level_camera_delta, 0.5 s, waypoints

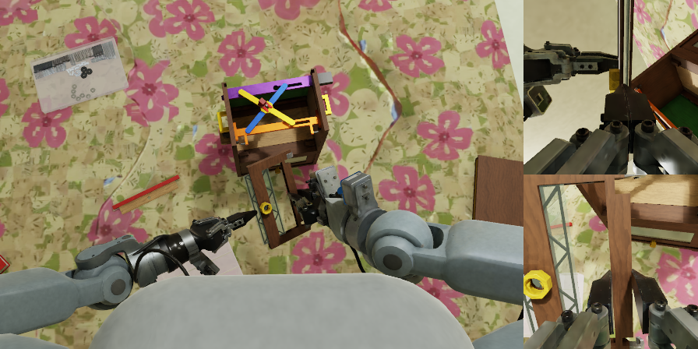R 65 951 211, -46 78 42, 85 26 45, 17. L -17 930 168, 86 25 45, -45 79 42, 0. Camera 1200, 0 97 26, 100 0 0

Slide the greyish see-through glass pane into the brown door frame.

R500500500500500500483 L501501503500500501500
